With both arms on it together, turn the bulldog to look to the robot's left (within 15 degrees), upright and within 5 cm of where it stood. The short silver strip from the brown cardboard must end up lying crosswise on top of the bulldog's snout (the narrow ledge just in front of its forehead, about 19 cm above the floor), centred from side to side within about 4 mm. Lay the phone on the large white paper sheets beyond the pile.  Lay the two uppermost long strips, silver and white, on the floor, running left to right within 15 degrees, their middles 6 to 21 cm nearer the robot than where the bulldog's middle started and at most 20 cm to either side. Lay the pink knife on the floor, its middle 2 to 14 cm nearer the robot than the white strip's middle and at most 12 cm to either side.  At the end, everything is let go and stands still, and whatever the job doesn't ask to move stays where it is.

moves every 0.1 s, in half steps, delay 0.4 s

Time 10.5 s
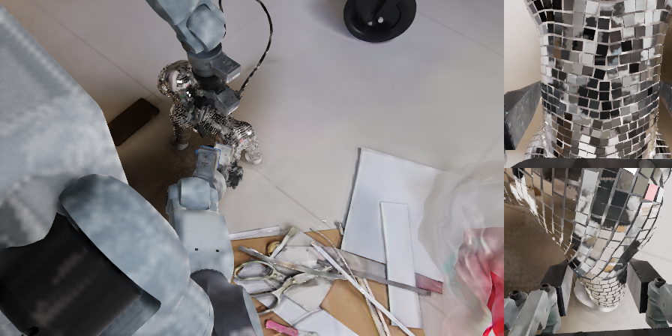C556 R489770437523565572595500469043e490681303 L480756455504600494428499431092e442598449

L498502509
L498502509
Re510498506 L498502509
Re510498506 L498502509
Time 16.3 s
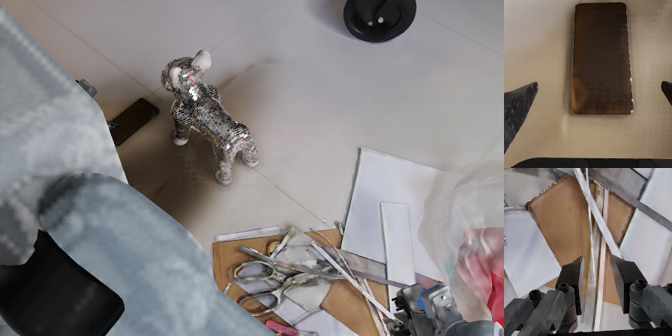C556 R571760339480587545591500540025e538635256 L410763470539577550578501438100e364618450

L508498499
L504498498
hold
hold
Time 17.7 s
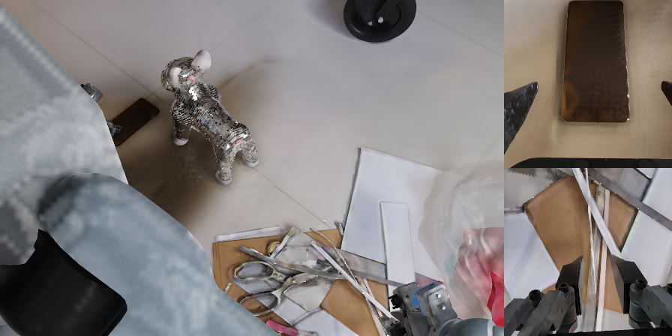C556 R569765342480587546592500540025e538638259 L415770470541577550578500437100e368624449

R499518504 L502520517e490518487
R499512502 L501514511e482512487
R500506500 L495506509
L492500506
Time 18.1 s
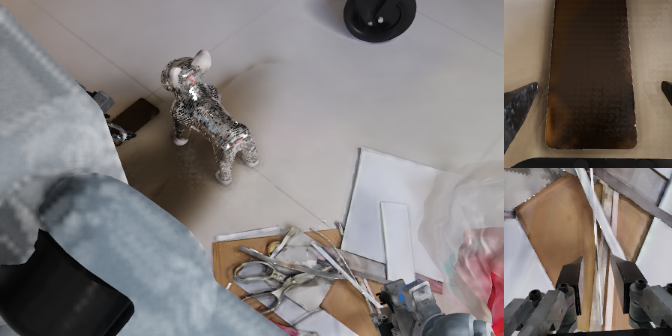C556 R566772346480587545591500541025e537643264 L418778474540577550578500437100e370632447

R498500499500498500475 L493500502499502502460
R498500499500498500475 L494502501499502502460
R498500499500500500485 L499500502500500500460
L500498497500500500460
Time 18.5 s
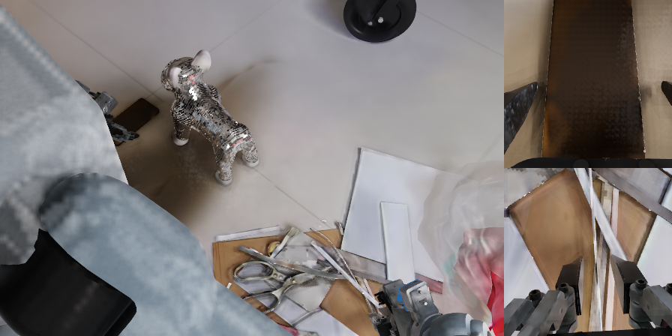C556 R567774346480587545591500541025e537645265 L419779475540576550578500437100e369634445

L501498498500500500460
L500498500500500500460
hold
hold
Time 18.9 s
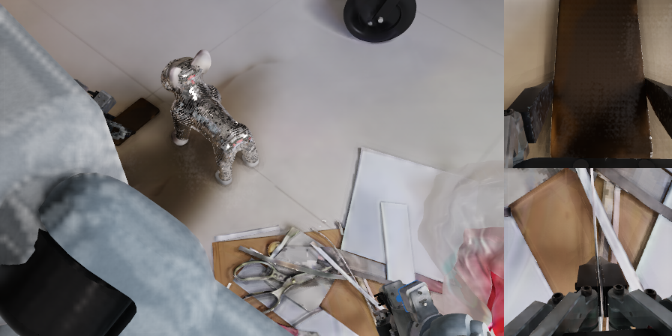C556 R566774346480587545591500541003e537645265 L418779476540577550578500437074e368634445

hold
hold
R500490500 L502490501
R500480500 L500480500
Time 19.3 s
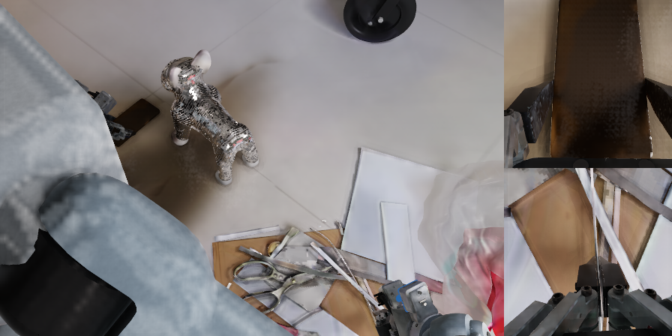C556 R566774346480587545591500541003e537644265 L418779475540577550578500437074e368633446

R500460503 L500460500
R501444506 L501446498
R501432508 L504438498e453450497
R499432507 L507438495e450452492
R498448509 L505452497
R499464510 L507468495
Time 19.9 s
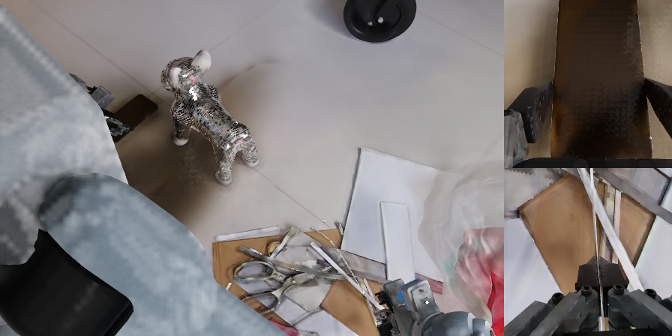C556 R566767345480587544591500541003e538640261 L417772476540577550578501437074e364628446

R499482507 L508484496
R502492504e495506496 L507492501
R500496503e494508498 L504498501
L503498503
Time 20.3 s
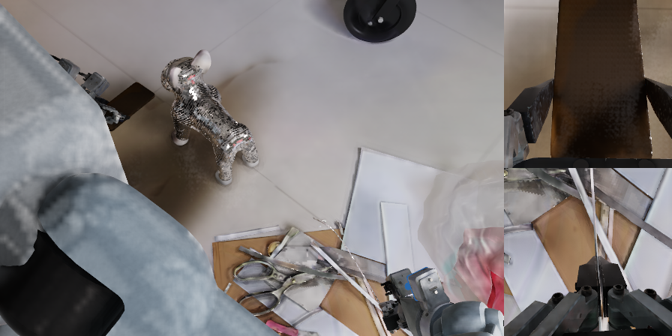C556 R566758345480587545591500541003e539635256 L417763475540577550578501437074e358620446

R499500504 L503498503
L503498503
hold
hold
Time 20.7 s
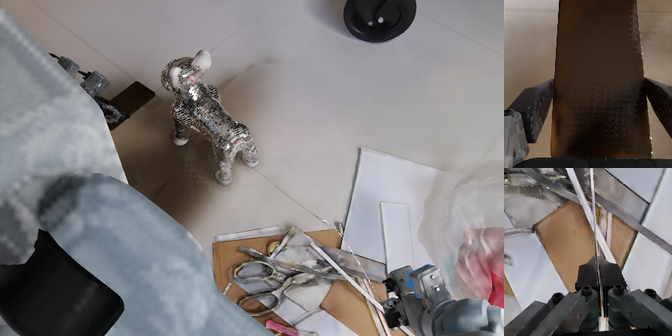C556 R566756345480587545591500541003e538635255 L417762475540577550578500437074e357619446

hold
hold
hold
hold
R485498506502496501498 L500500500500504500490
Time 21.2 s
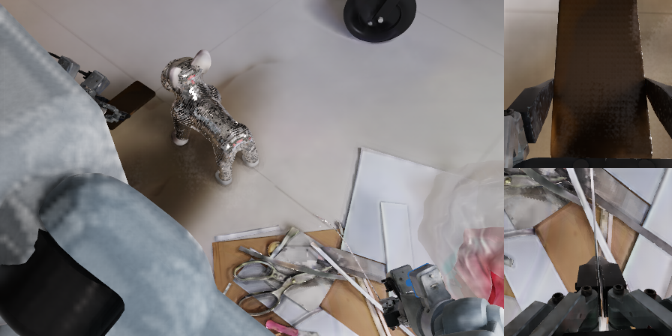C556 R566756346480587545591500541003e538635255 L418762475540577550578500437074e357619446

R470498514502494501498 L498500499500508500490
R436498527503488503498 L490502499500514500490
R410498537505484504498 L484502497499522502490
R383496546506480505498 L478504498500526503490
R373496553506480505498 L480502499502528501490
R367494556508478506498 L480504496502528501490
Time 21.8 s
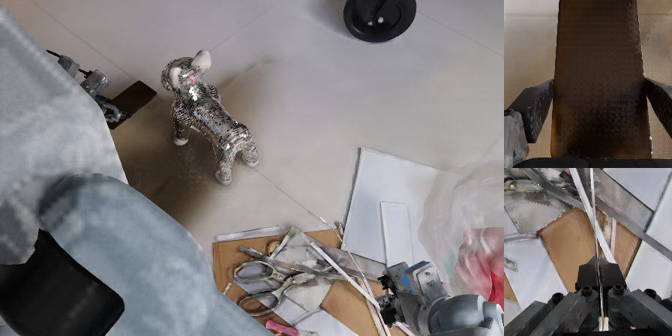C556 R562756348478586546589499545003e538635255 L419761475544576547574499433074e356618445

R367494556508478506498 L477502499502528501490
R376498561503482505498e483542520 L480502499502528501490
R380502569503486505498e480552530 L480500502502528501490e486496491
R388502587505492504498 L480502499500528500490e488498493
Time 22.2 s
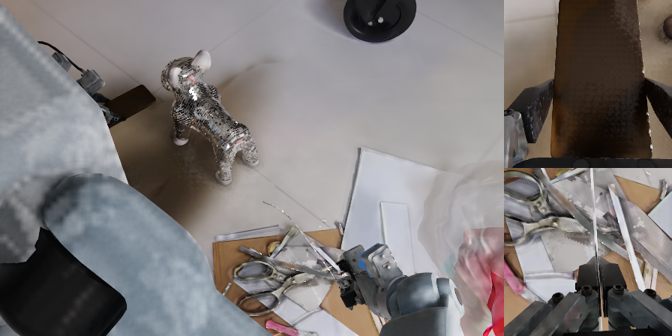C556 R538755359469583546582500557003e537638257 L416762473552577537559500419074e354616445

R402508590 L476502501499528502490
R402510595 L477502499500528503490
R404510597 L480500502502528501490
R406512596 L482502500502528501490
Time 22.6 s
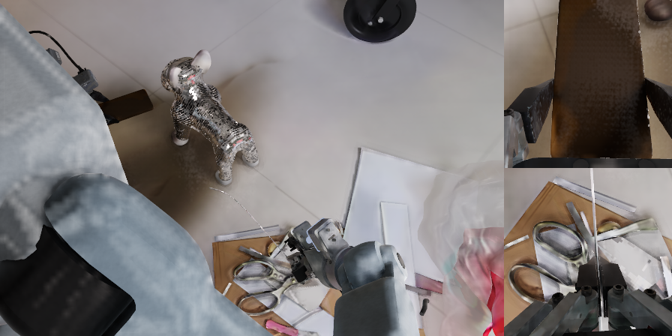C556 R516756372463582544577500564003e534647263 L414761472559577526540500408074e353615444

R409516593e460560576 L482504500502528501490
R414520587e453556575 L484502497500530500490
R421526582 L481502497500530500490
R442542563 L482502500502528501490e499516494
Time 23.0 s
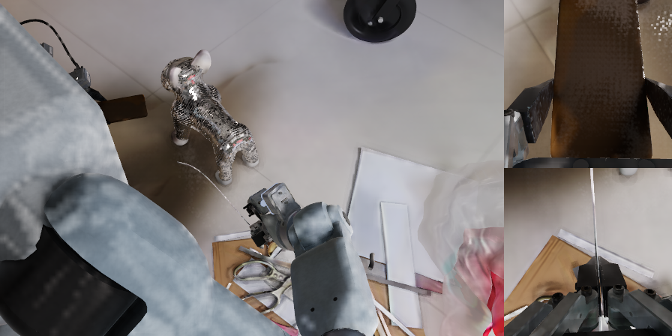C556 R497758392462581544576500565003e529658277 L410761472562577513520500402074e353616444

R452554548 L483504499502528501490e499518494
R470564530 L484502500500528500490
R476566519 L481504497500528500490
R489560507 L485502496502528501490
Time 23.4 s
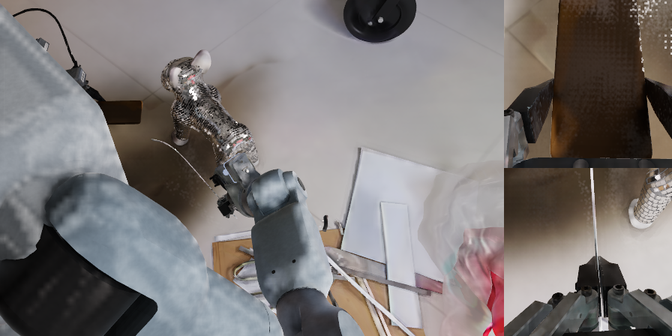C556 R480762410461581545576500565003e521667291 L407761470564577499498500400074e354618445

R494550501 L494500492502528501490
R498532499 L515498476500530500490
R499520494 L531498463500530500490e501506498
R498508496500500500518 L553494446498530499490e497502497
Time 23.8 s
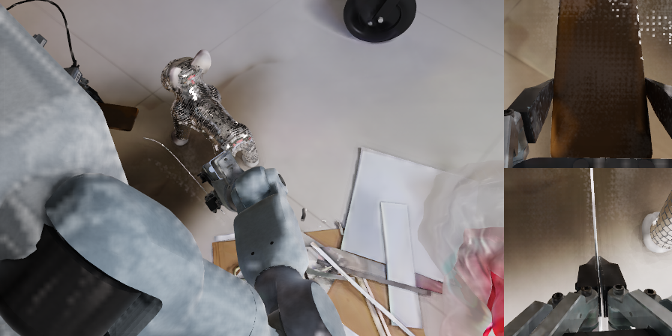C556 R475774416462581545576500565003e515671301 L405762469562577486478500402074e356620445

R498504496500500500518 L568490437498528496490
R497500497500500500515 L570490428498528499490
R498498499500500500505 L574490434498528499490
R502490494 L576486431498528496490
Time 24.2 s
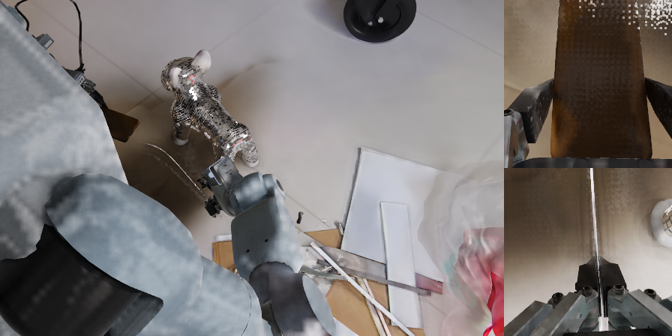C556 R475778416462581545576500565005e513672303 L409761462557578473457500410074e357621445

R507482488 L573490431498530499490
R515462479 L576486428498528499490
R522442474 L582482427497524497490e512514502
R532422462 L584476424497516497490e504512498
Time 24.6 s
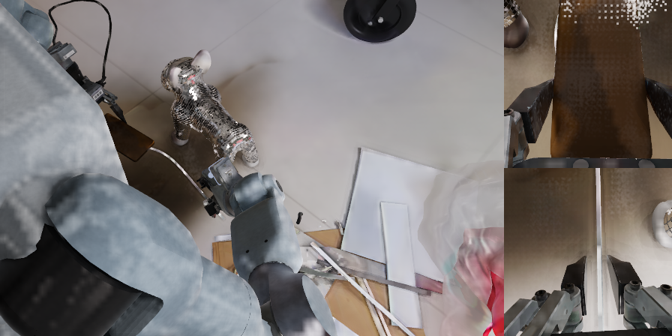C556 R475777416462581545576500565020e514672301 L422760449550578462440500420074e359621446

R538412454 L589470421498510496490
R548404446 L592464415498506499490
R550400440 L596458416
R554398436506498502540 L602454416
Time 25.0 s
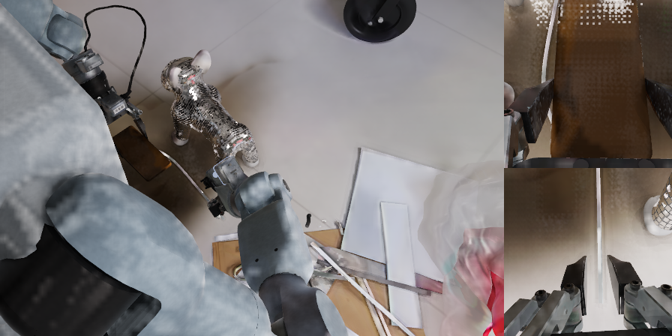C556 R480767409462581544576501565020e519668293 L437757437544578455428500431074e362622447

R551398436507496504540 L599456416
R552400434506496505540 L599456416
R548396436508496506540 L598454417
R547408443509498505540 L596456416e534534500
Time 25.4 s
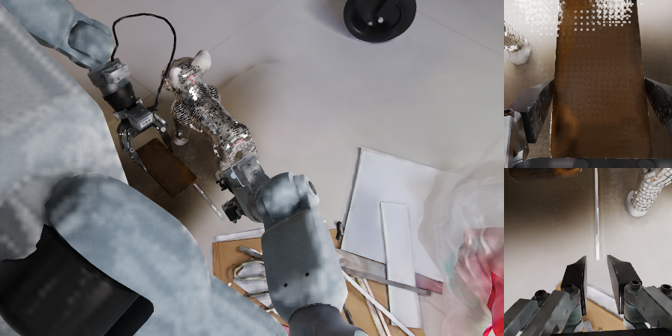C556 R490749396461580545576501565030e528659277 L455750422542578454427500432074e365623448

R541418448507498504528 L595456418e541538498
R526444462505498504513 L587460421
R516462474 L576464428
R506482487 L558472452
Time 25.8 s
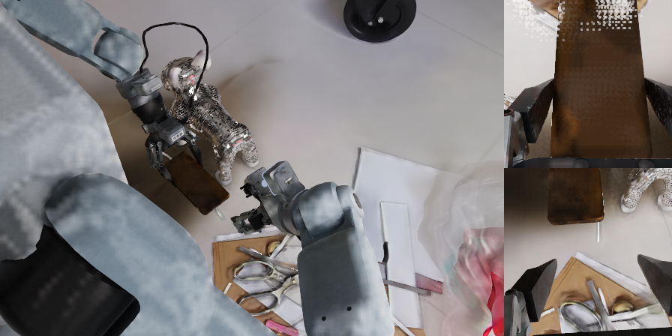C556 R501730383457577548574500567088e534646262 L474743408542578454427500432074e371627449

R501492496 L541480467
L516492484
L506496490
L502498494
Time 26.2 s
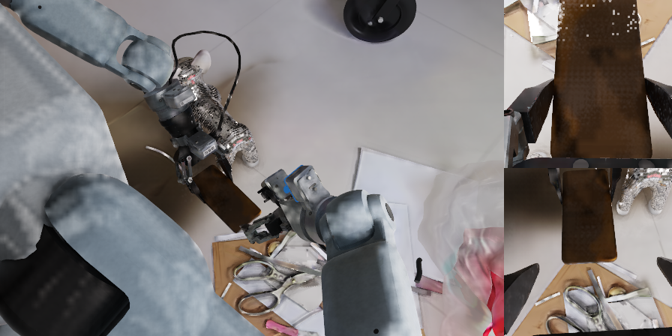C556 R506721377455575549574500567101e535638254 L489736394543577453426500432074e379633449

hold
L501498496
L501498496
hold
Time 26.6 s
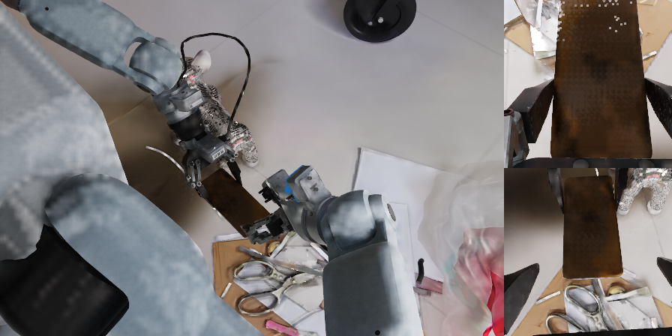C556 R505721377455575549574500567101e535638254 L491735393543577453426500432074e381634449

R495508503
R491516508
R477534518
R471548522
R465552526
R468554526
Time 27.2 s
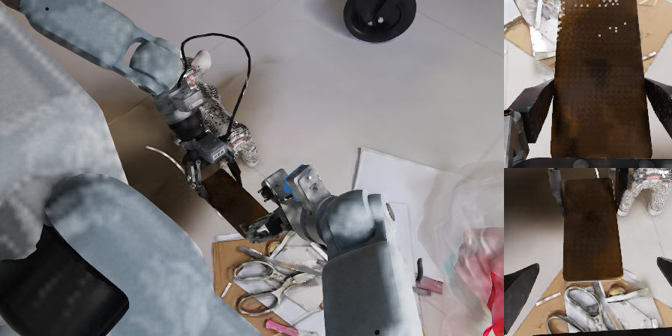C556 R504722378455575549574500567101e535640255 L491735393543577453426500433074e381634449

R474546522
R479538516
R488526511
R492520506
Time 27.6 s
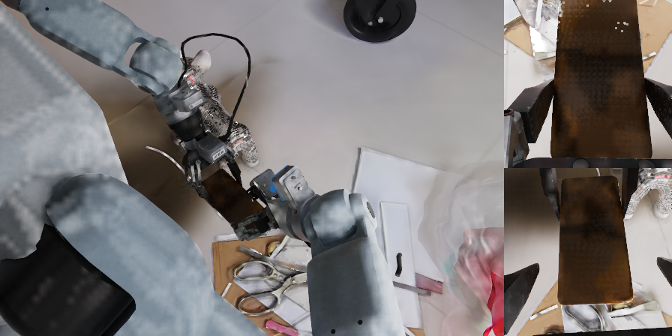C556 R499731384455575549574500567101e534646260 L491735393543577453426500433074e381634449

R496512502500502500460
R497506500500500500460
R498504499500500500460
R500502500500500500460
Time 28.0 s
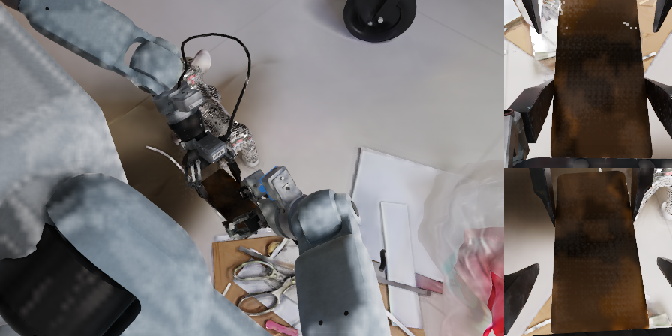C556 R496736387455575549574500567101e532650264 L491735393543577453426500433074e381634449

R499502502500500500460
R499502502500500500460
hold
hold
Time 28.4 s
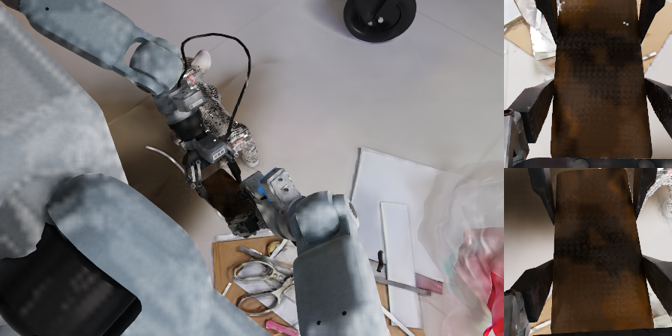C556 R495736387455575549574501567074e532650264 L491735393543577453426500432074e381634449

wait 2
L501500498498500499523
L501500498498500499523
L500500500500500500521
L496504502502500501507
L496504502
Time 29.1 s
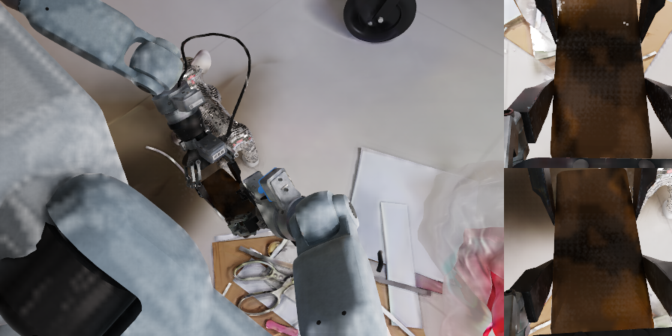C556 R495736387455575549574501567074e532650264 L491735393543577453426500433075e381634449

L497504503
L497504503
L499502502
hold
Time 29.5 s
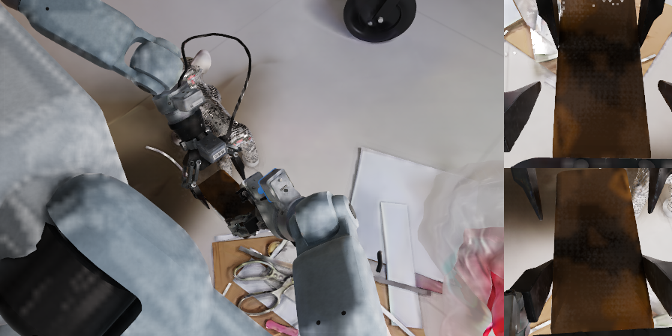C556 R495737387455575549574501567074e532650264 L491734392543577453426500433096e381634449

hold
L492492506
L488484511
L482468519499498502500
L479454522499494502500
R516504503500506500490 L483464517498482509500
R530508507500512500490 L487478500494472516500
R562518513500526500490 L495502475491460524500
